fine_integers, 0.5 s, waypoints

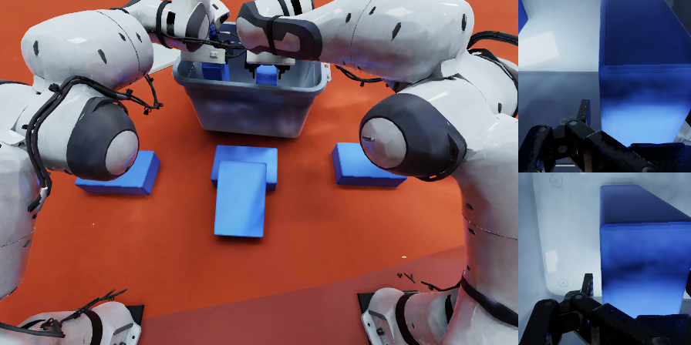R 746 -72 211, 17 -1 -99, 7 100 0, 88. L 844 117 211, 42 -4 -91, 11 99 1, 87. Camera 59 -7 710, 50 -4 -86, -4 -100 2
74552,-7231,21103,1057,29674,-62,8780,84389,11740,21097,1498,27036,-243,8740

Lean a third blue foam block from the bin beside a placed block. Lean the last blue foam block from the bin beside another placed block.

74603,-7233,20077,1038,29685,-128,4391,84609,11593,20143,1393,27031,-284,4422
